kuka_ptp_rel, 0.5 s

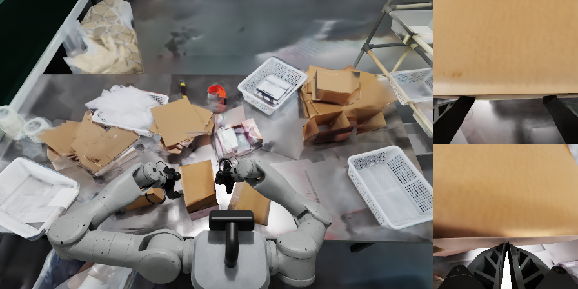R joints -48 -58 40 -110 -9 43 68, 389 58 172, 15 59 -79, 96 10 26, 4. L joints 126 8 -111 -120 -43 28 -40, 361 219 176, 24 -42 -87, -95 -27 -13, 82. Camera -149 24 1281, 56 2 -83, 2 -100 -1

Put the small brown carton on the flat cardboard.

R: PTP_REL {A1 5.05, A2 -0.08, A3 1.45, A4 -2.15, A5 1.23, A6 4.70, A7 4.32}
L: PTP_REL {A1 -8.29, A2 -4.02, A3 -1.60, A4 -1.39, A5 2.68, A6 6.23, A7 -9.28}
